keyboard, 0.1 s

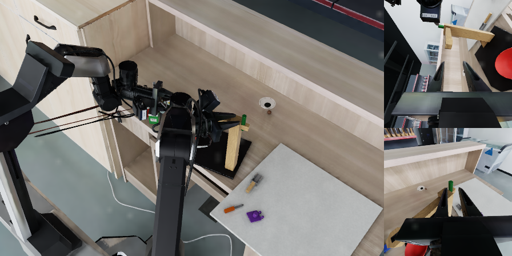R 119 808 738, 94 15 31, 32 -2 -95, 23. L -44 865 855, 95 5 -30, -11 98 -17, 39. Camera 1073, 0 75 66, 100 0 0

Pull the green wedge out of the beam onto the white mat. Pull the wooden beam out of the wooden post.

L> d2 s3
